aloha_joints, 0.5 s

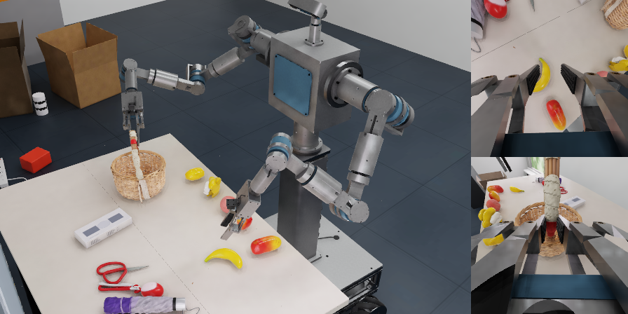R joints 136 -57 -81 -58 77 101 -72, 575 -342 169, 36 77 -52, 91 -42 -1, 17. L joints -126 -73 119 -107 -46 101 -15, 536 245 135, 23 -39 -89, -52 -82 23, 42. Camera 1204 1305 1275, -46 -69 -56, -83 56 0
[-2.195, -1.277, 2.073, -1.870, -0.808, 1.770, -0.269, 0.44, 2.382, -0.986, -1.415, -1.004, 1.337, 1.762, -1.264, 0.18]

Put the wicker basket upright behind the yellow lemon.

[-2.195, -1.277, 2.073, -1.870, -0.808, 1.770, -0.269, 0.46, 2.379, -0.984, -1.413, -1.006, 1.339, 1.756, -1.275, 0.60]
